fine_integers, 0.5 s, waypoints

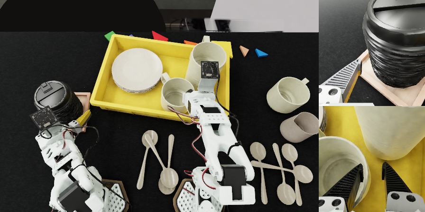R 251 -123 74, 70 2 -72, 1 -100 -1, 17. L 168 251 59, 66 59 -46, 60 -79 -15, 97. Camera -14 -1 559, 42 -3 -91, -1 -100 3
25084,-12350,7442,-28959,-92,-11793,1656,16792,25091,5868,-22690,-6507,-12863,9726

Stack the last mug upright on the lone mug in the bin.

24938,-11860,9981,-28895,-331,-11784,2442,16800,25094,5879,-22686,-6509,-12876,9731
